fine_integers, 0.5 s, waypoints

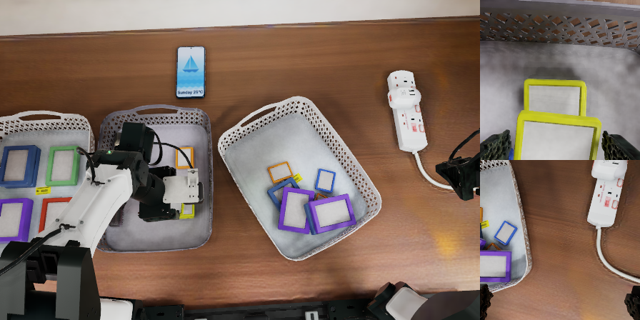R 241 -373 261, 53 23 -82, 24 -96 -11, 88. L 248 163 66, 1 -33 -94, -100 1 -1, 59. Camera 16 28 905, 36 -1 -93, -4 -100 -1
24097,-37270,26146,-28201,-3032,-8525,8760,24806,16345,6620,20336,-20547,3532,5859

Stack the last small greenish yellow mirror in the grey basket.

24120,-37259,26153,-28211,-3045,-8540,8760,25251,15871,7352,20205,-20571,4064,4794
